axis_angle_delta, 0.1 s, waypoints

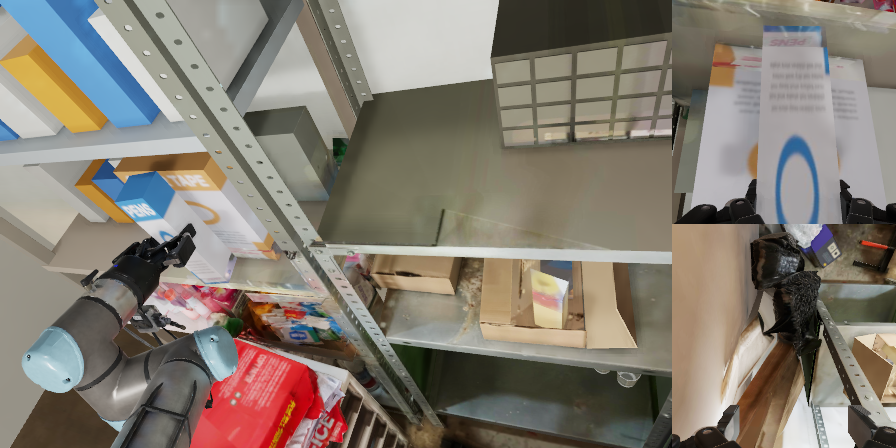R 372 -360 428, 47 1 -88, -1 100 1, 87. L 506 620 409, 93 12 -34, -13 99 0, 61. Camera 140 -3 929, 54 43 -73, 24 -90 -35

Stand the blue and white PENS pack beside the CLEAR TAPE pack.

right gripper: 8.7
left position: -2.0 -9.5 -1.4; rotation: 0.01 -0.06 -1.00 5.9; gripper: 2.0
